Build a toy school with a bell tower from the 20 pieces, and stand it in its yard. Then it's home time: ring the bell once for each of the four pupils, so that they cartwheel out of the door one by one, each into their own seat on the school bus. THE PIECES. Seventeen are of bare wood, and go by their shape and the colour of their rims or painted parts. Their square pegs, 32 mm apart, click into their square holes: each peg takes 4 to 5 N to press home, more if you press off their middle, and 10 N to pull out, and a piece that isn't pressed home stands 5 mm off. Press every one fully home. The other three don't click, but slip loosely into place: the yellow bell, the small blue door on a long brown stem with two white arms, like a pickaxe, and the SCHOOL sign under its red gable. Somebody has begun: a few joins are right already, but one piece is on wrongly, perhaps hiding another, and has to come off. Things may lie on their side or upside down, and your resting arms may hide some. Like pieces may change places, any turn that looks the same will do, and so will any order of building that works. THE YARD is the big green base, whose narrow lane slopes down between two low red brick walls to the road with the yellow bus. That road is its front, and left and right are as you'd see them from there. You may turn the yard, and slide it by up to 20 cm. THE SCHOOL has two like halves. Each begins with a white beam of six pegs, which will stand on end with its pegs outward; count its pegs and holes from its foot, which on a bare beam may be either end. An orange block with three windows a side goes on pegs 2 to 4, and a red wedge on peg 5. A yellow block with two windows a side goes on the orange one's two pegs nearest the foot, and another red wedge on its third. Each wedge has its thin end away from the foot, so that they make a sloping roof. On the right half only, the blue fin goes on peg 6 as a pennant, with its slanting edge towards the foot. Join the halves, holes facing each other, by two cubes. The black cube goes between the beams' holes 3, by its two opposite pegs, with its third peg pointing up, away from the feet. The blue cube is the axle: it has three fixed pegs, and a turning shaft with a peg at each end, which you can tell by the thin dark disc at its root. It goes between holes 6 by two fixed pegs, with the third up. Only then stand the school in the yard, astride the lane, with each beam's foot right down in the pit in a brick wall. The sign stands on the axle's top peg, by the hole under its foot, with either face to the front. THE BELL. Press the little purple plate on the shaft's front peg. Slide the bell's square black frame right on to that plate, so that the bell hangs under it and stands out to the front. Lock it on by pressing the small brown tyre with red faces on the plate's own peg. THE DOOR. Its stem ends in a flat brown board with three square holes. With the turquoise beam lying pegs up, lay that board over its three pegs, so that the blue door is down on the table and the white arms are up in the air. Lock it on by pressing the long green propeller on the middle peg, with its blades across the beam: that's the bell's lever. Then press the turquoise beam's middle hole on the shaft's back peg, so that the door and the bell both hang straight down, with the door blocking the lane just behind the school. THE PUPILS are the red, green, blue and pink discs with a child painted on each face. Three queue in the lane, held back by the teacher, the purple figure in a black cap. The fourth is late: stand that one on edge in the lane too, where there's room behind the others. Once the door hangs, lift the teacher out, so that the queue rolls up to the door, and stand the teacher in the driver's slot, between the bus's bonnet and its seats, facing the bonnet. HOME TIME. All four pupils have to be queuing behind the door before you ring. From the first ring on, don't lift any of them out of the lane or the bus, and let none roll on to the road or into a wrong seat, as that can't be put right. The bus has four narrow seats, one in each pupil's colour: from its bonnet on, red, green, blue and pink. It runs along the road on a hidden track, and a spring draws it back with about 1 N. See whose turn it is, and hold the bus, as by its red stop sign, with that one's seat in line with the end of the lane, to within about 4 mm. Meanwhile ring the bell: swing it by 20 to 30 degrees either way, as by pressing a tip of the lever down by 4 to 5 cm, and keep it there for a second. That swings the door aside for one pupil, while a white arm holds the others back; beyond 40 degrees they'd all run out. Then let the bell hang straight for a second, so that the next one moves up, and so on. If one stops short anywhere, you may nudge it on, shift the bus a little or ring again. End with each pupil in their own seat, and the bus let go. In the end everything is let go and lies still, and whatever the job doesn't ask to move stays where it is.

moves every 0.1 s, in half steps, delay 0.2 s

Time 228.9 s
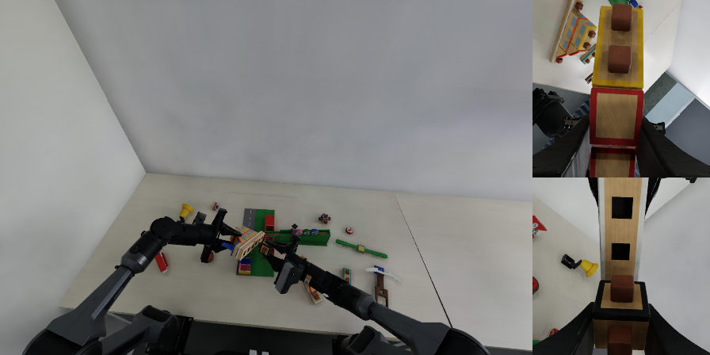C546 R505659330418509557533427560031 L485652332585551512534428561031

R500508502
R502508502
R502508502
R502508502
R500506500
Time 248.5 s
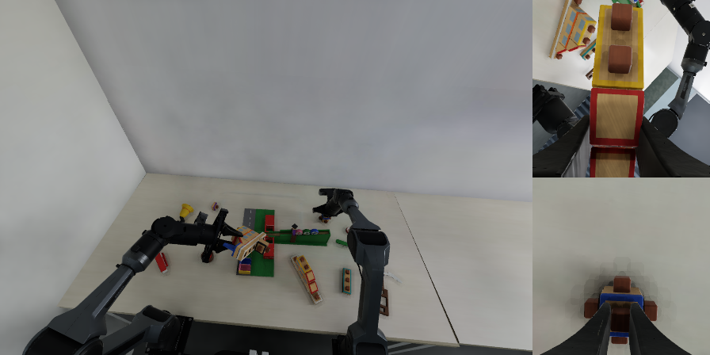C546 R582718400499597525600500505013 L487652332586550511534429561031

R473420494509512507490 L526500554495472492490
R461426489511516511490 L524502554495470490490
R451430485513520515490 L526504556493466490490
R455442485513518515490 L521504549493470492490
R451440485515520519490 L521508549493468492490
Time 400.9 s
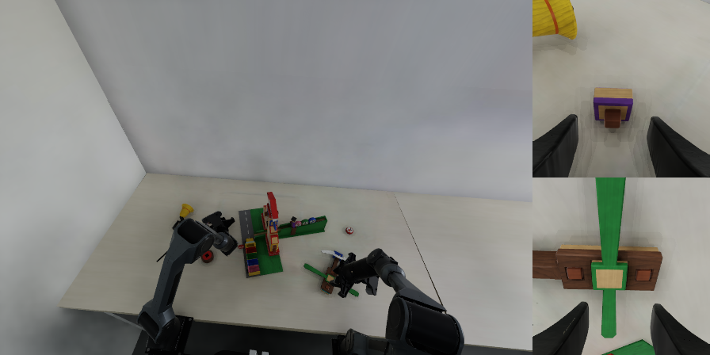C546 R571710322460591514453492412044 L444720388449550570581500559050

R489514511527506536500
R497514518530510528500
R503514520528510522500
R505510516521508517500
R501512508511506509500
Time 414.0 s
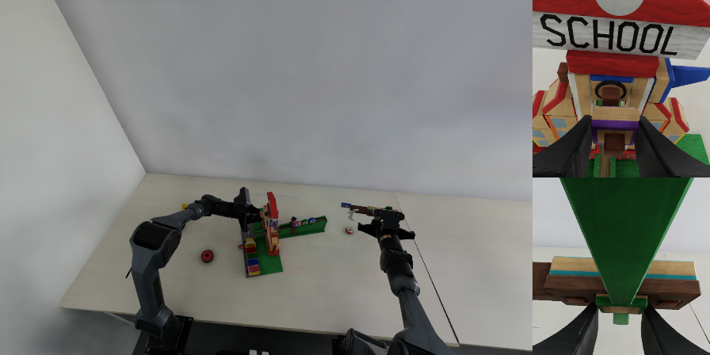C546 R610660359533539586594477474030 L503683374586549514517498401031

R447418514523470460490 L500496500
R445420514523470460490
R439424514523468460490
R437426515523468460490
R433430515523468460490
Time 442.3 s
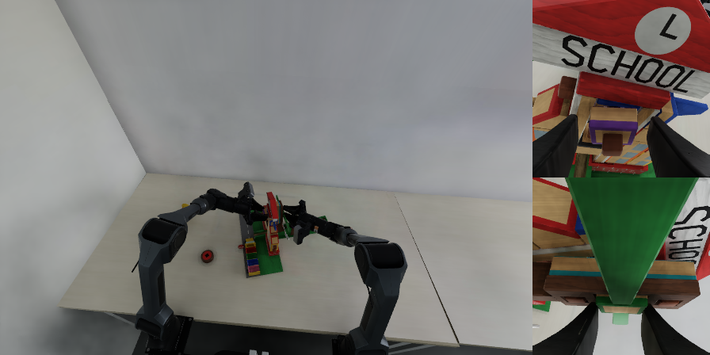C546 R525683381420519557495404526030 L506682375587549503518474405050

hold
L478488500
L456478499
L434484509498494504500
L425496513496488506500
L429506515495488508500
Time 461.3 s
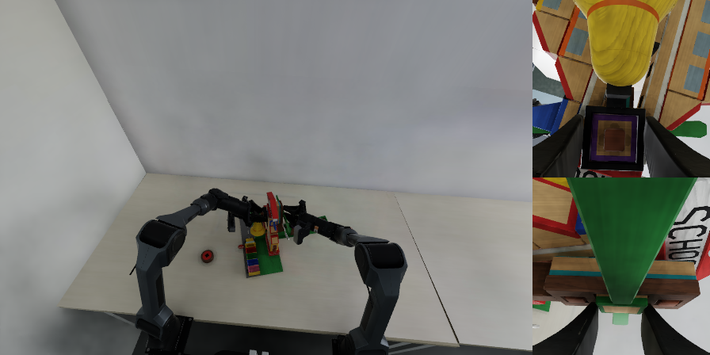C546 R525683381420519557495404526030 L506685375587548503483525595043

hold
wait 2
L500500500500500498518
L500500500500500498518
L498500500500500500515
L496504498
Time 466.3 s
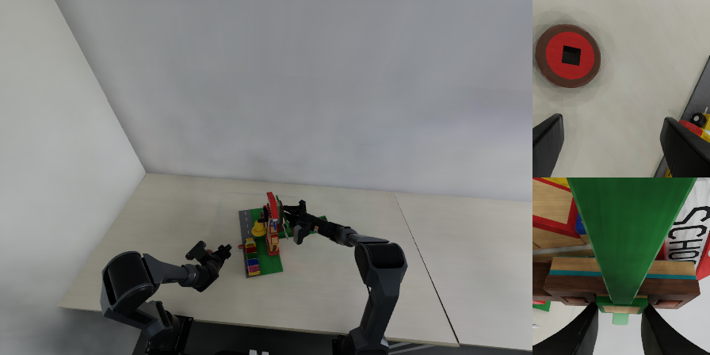C546 R525683381420519557495404526030 L458716344496582556573464558070

L462508505507512544500
L468504504507508536500
L470502504506508534500
L470502502506508534500
L470500502506506532500
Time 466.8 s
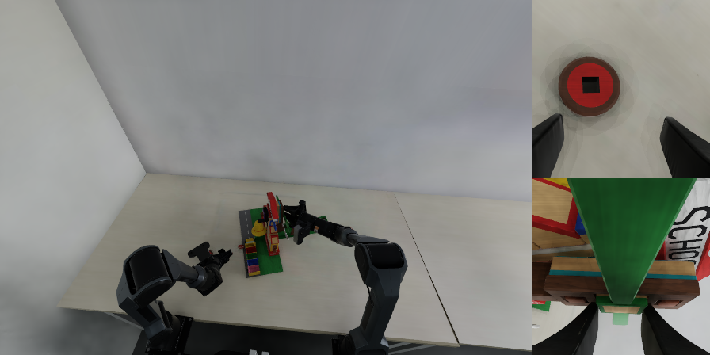C546 R525683381420519557495404526030 L453718344481578560585482550070

L472498502504506532500
L472498502504506530500
L478496502504504522500
L484496503505500514500
L486496503505500510500
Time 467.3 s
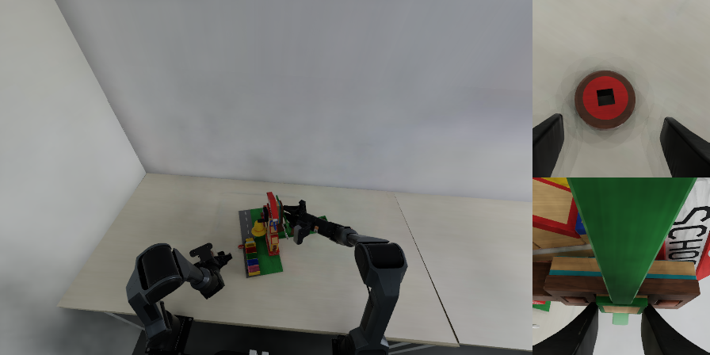C546 R525683381420519557495404526030 L450719344472573562589496545070

L488496503505498508500
L488496503505498508500
L488496501505498508500
L492498501
L494498500
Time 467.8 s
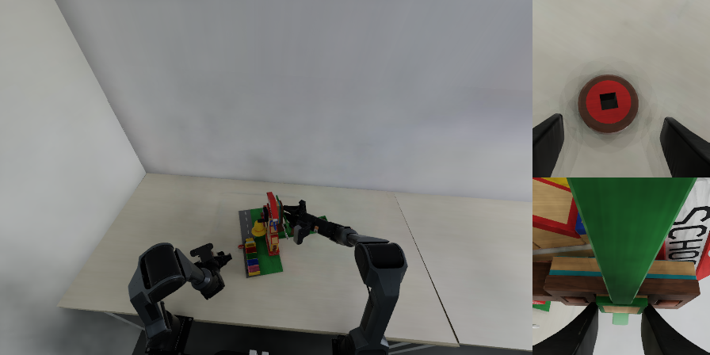C546 R525683381420519557495404526030 L449718345470572563590499544070

hold
hold
hold
hold
hold
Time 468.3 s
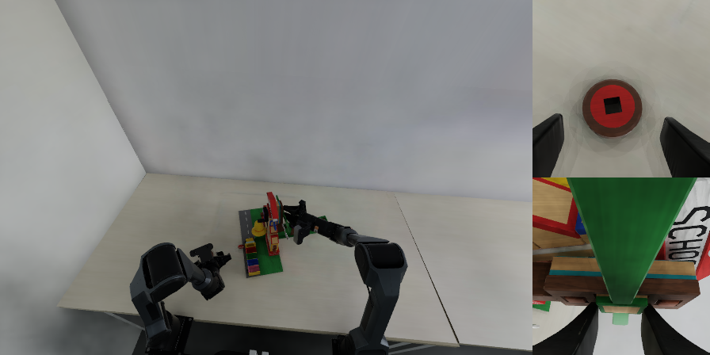C546 R525683381420519557495404526030 L448718345469571564590500544070

L495510508
L489518515500498500500
L489518517
L493518519
L497516516
L497514516
L499514514
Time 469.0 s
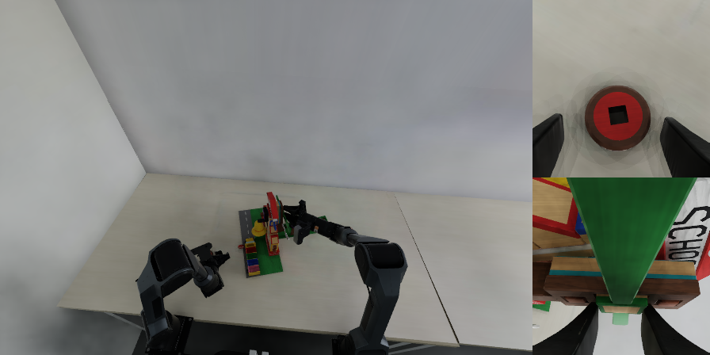C546 R525683381420519557495404526030 L446722347467570563589501546070

L501508512
L503508512
L501510514
L501510514
L505504512502500496460
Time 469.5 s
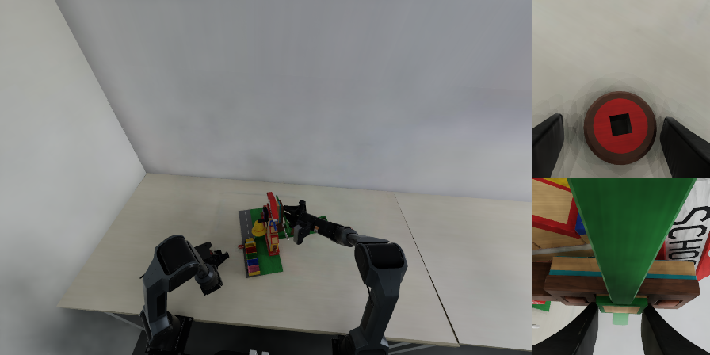C546 R525683381420519557495404526030 L445724349467571563589502545070

L507500508502500496460
L507498508502500496460
L507498508502500496460
L507498508502500496460
L508498505502500498460
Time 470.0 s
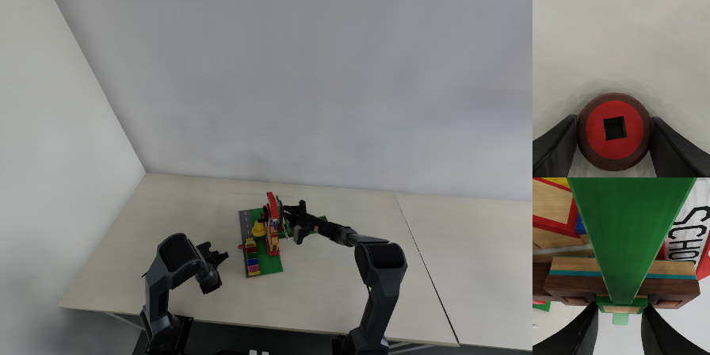C546 R525683381420519557495404526030 L444725349467571563589501545051

L506500504
L504500502
hold
hold
L500482500
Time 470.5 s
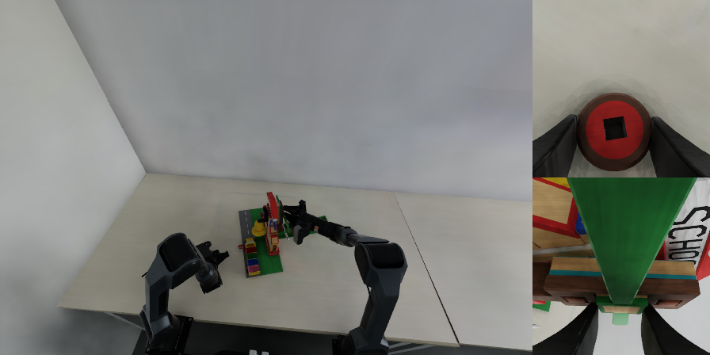C546 R525683381420519557495404526030 L445724350468571563589500546051

L500464500
L508448503500498494490
L516444503497496486490
L535464510496494472490
L547484515495492462490
L558498520495492456490
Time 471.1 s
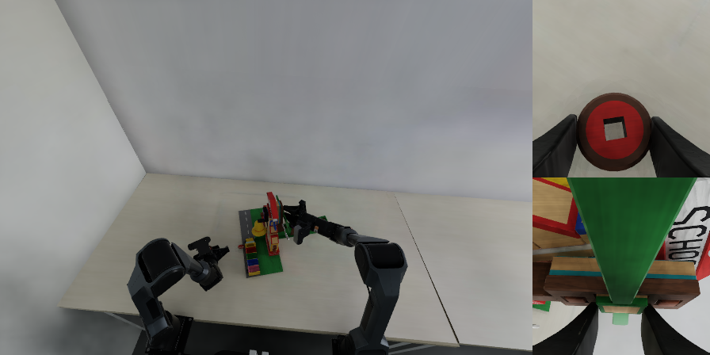C546 R525683381420519557495404526030 L447715352471572563588494548051

L564500522495490452490
L564498522494490450490
L566496523496490450490
L566492523494492450490
L566490523494492450490
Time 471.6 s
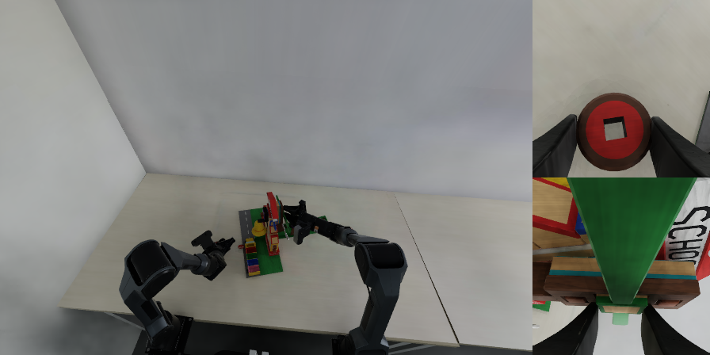C546 R525683381420519557495404526030 L459716356489580559577469556051

L562484520493492452490
L559478518493492452490
L557472516493492452490
L557466516492492450490
L553458512490492451490
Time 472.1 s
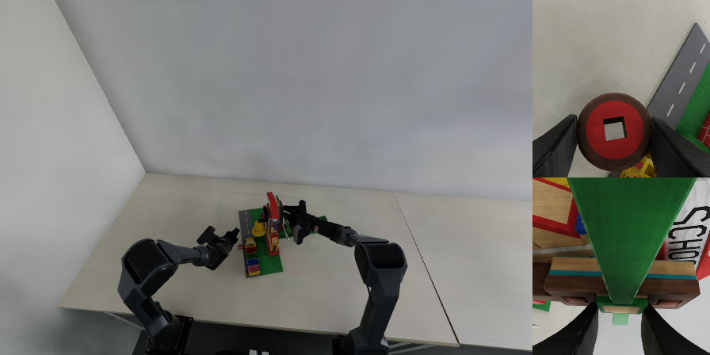C546 R525683381420519557495404526030 L470713361510582556558449563051

L551454510490492451490
L549446507489494453490
L546442503486494451490
L540434497487496453490
L538430493484496451490
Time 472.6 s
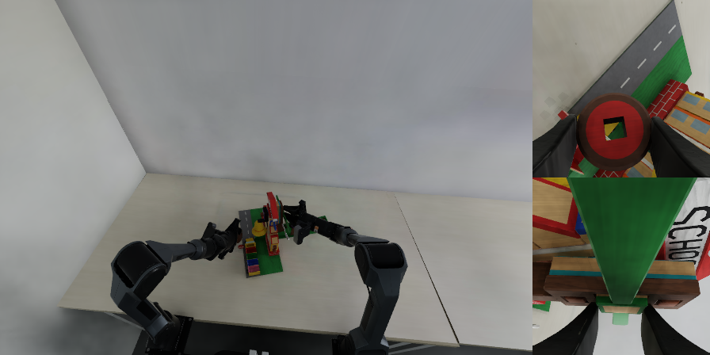C546 R525683381420519557495404526030 L479705364532579553534438571051

L533426490483496453490
L533422486481496453490
L529424484477498456490
L527426484475498460490
L523434486471498462490
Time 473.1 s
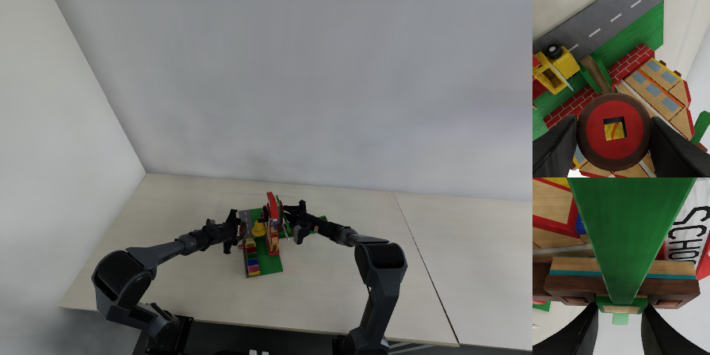C546 R525683381420519557495404526030 L485692364553571547509440580051

L521440490468498466490
L518452497464498470490
L516460503460498475490
L515482513455498481490
L511496519453498485490
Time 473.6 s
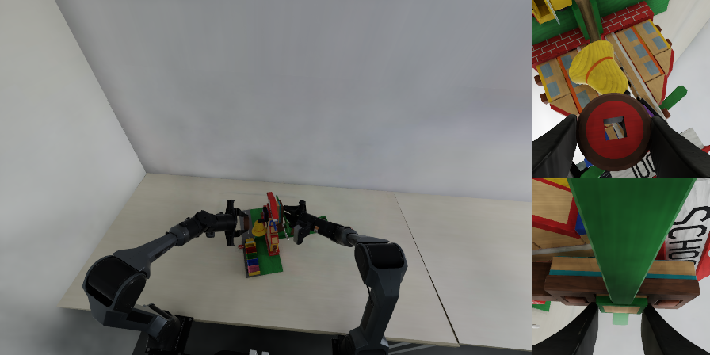C546 R525683381420519557495404526030 L488680365567565536491459591051

L508508524451496489490
L504514526451494491490
L510518525452494495490
L514518521456494497490
L511512509468498498490
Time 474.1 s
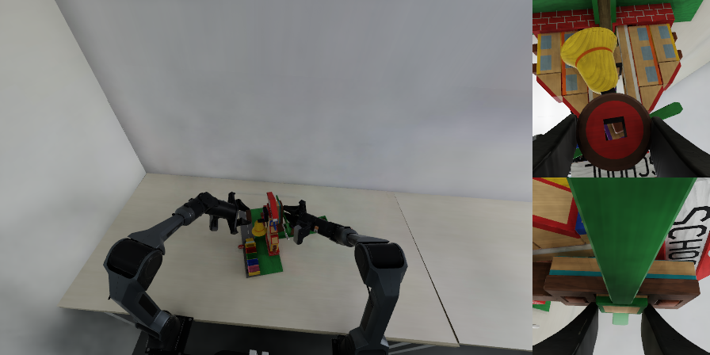C546 R525683381420519557495404526030 L490682372570568519484490598051

L514506499480500499490
L518500493490502499490
L521498490494502498490
L523496488
L523496490
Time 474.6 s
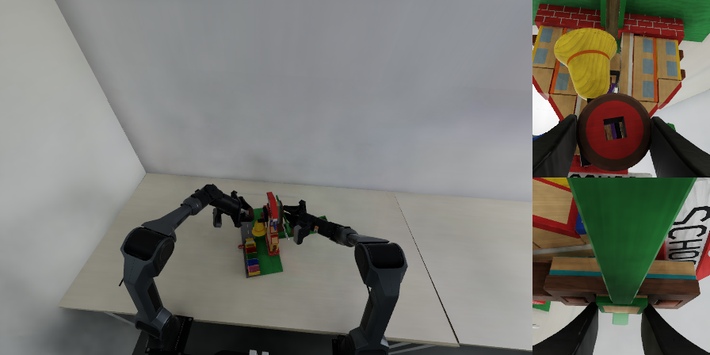C546 R525683381420519557495404526030 L493684375570570512480504598051

L524496492
L522496492
L516496493
L510496495
L506496496
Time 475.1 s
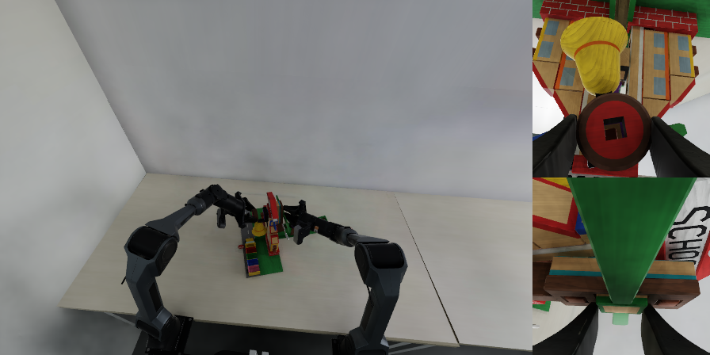C546 R525683381420519557495404526030 L496684374571570510481505598051

L506496496
L506496496
L504496498
hold
hold
hold
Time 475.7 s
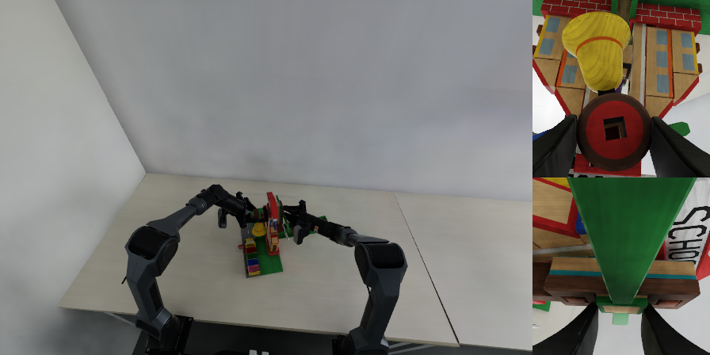C546 R525683381420519557495404526030 L497684374571570510482505598051

hold
L502500498
L504500498498502502490
L506500498
L508502495
L506502494
L504502494
hold
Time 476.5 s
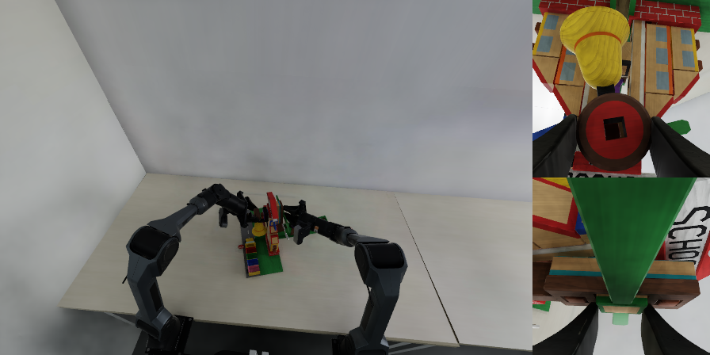C546 R525683381420519557495404526030 L498683374570571510482505598051

hold
hold
hold
L502502498
L504504498
L504502498
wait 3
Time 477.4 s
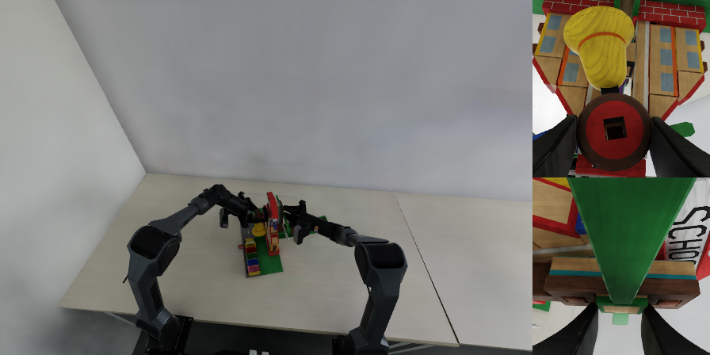C546 R525683381420519557495404526030 L499684373570571509482505598051

hold
hold
L500498502
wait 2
L502500502
L504502502
L506500502
L506500502
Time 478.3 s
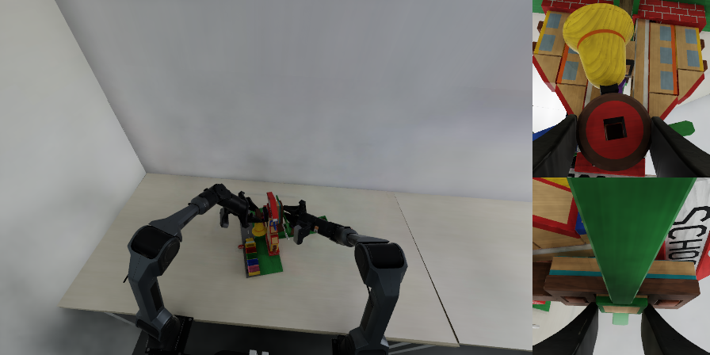C546 R525683381420519557495404526030 L499684374570571509482505598051

L506500502
L506500502
L506500500
hold
hold
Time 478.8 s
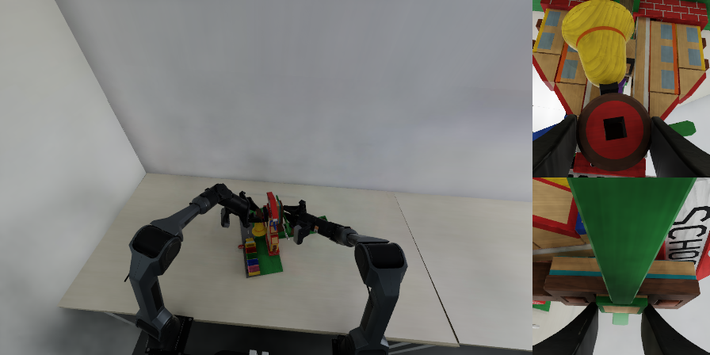C546 R525683381420519557495404526030 L500684374570571508482506598051

hold
R496500498 L506498500500500500508
R492500495500498502490 L510498499
R489500493500496502490 L514496499
R485498489 L516496499500502498500
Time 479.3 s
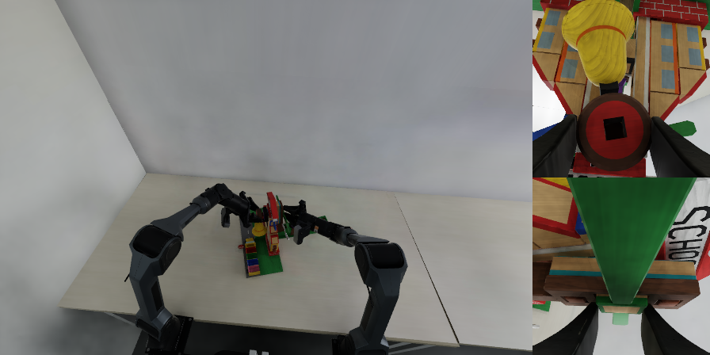C546 R525683381420519557495404526030 L500683374570571508482506598051

R483498487500494502490 L518494499
R479498485500492502490 L520494499500502494500
R475496482500490502490 L522492496
R473496480502488502490 L524492496
R473496482502490502490 L522492496
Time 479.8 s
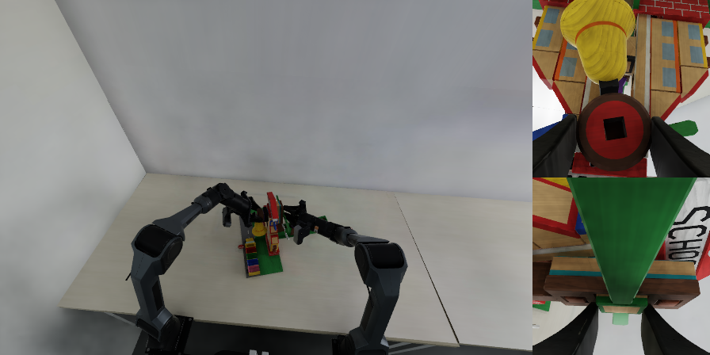C546 R525683381420519557495404526030 L501683374570571508483506598051

R473494482502490502490 L520492497
R473496482500490502490 L518492497
R473496482500490502490 L518492497
R473496482500490502490 L518492495
R473496480500490502490 L516492493
R473496482500490502490 L516494493
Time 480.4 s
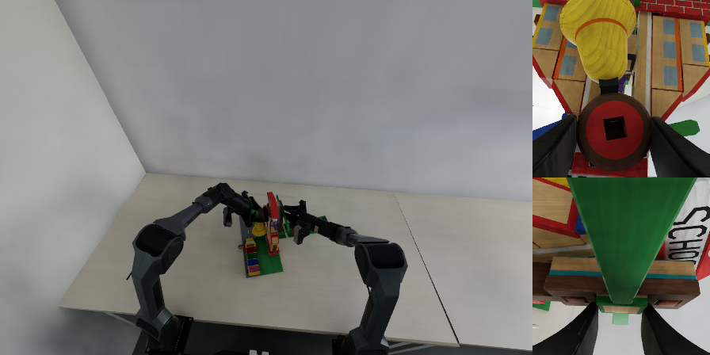C546 R525683381420519557495404526030 L502683374570571508483506598051

R475496482500490502490 L516494493
R475496482500490502490 L516492493
R475496484500490502490 L516492493
R475496484500490502490 L516492493
R477496484500490502490 L516492493
R477496484502490502490 L516494493
R475496484502490502490 L516494493
R477496484502490502490 L516494493
R477496484502490502490 L516492493
R477496484502490502490 L516492493
R483496489500494502490 L512496495
R489498493 L508496497500500498500
R489498493500496500490 L508498497
R494498496 L504498498
R498500500500500500490 L500500498
R502500502 L498502500500500500500
L498502500500500500520
L500500500500500500520
R506502504 L496502502500500500510
R508502503 L488502507
R508502503 L486504507
R508502503 L488502507
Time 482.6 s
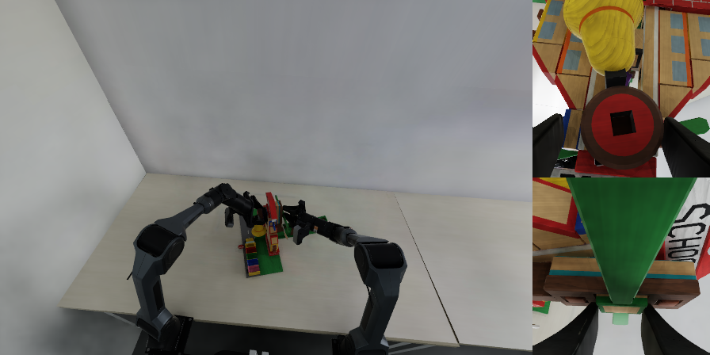C546 R525683380420519556495403526030 L504683373571570507484506599070

R506502504 L484502505
R506502504 L482502501
R506502502 L486502499
R506502502 L492502497
R504502502 L496500494
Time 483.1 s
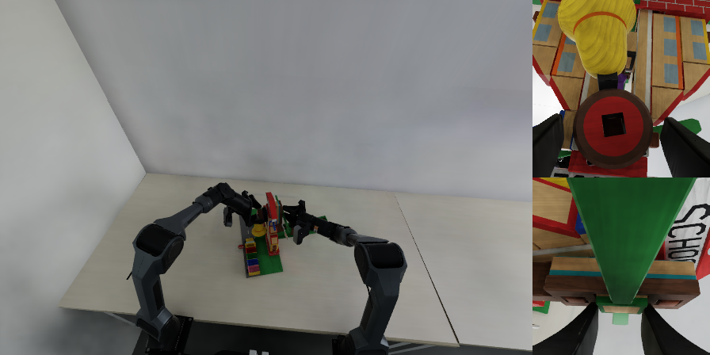C546 R525683380419519556495403525030 L502684375570571508483506598070

R504500502 L496500494
L496500494
L496498496
L498498498
L498498498
hold
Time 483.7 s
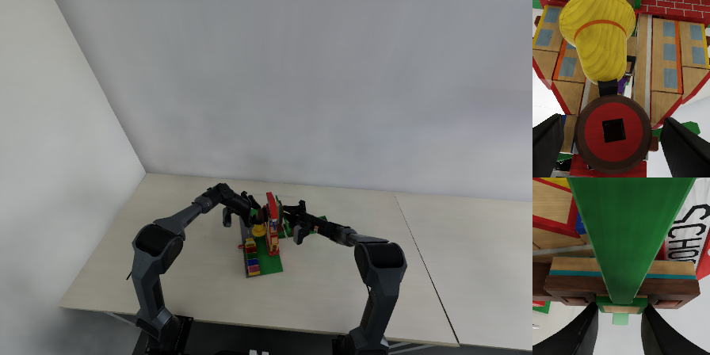C546 R525683380419519556495403526030 L501684374570571508483506598070

hold
hold
hold
L490490499
L480482497
L474476496
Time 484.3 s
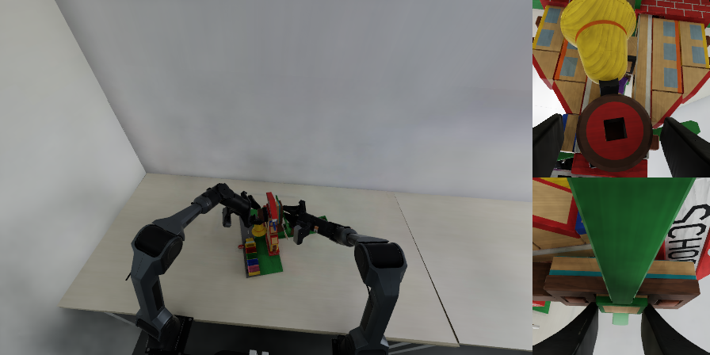C546 R525683380419519556495403526030 L501683374570571508483506598070

L471476492
L471478492
L471480492
L473480492
L477482494
